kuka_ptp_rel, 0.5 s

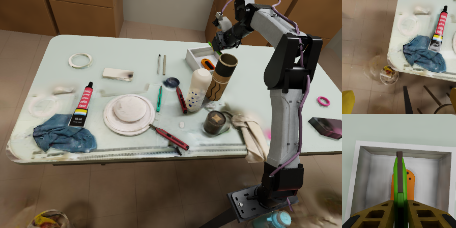R joints -11 139 131 -53 -13 -18, 581 -371 116, 50 14 -85, 20 -98 -4, 12. L joints 13 76 98 -82 5 11, 276 346 323, 50 2 -86, 1 -100 -1, 94. Camera -54 94 609, 54 -28 -79, -29 -95 13

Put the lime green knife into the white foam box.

R: PTP_REL {A1 0.05, A2 0.08, A3 -1.26, A4 1.06, A5 0.14, A6 -0.13}
R: GRIP(0.0)
